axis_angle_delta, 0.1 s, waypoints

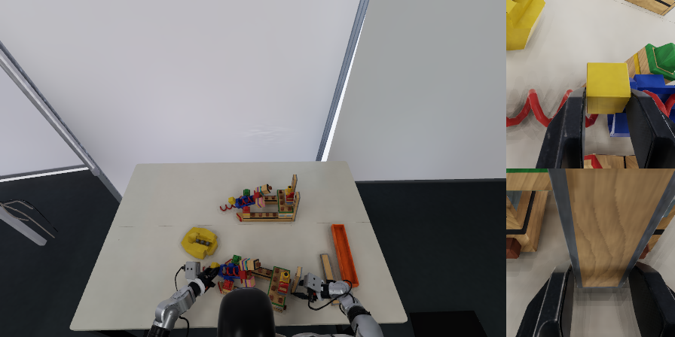R 218 -177 33, 24 83 -50, 96 -29 -1, 31. L 288 123 77, 74 -51 -45, -26 -82 51, 24. Camera -64 -9 1015, 67 -3 -74, -4 -100 0

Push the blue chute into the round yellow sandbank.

right position: 0.0 0.0 0.1; rotation: 0.83 0.47 0.31 0.3; gripper: 1.8
left position: 0.0 0.0 0.0; rotation: -0.21 -0.09 0.97 0.9; gripper: 1.0
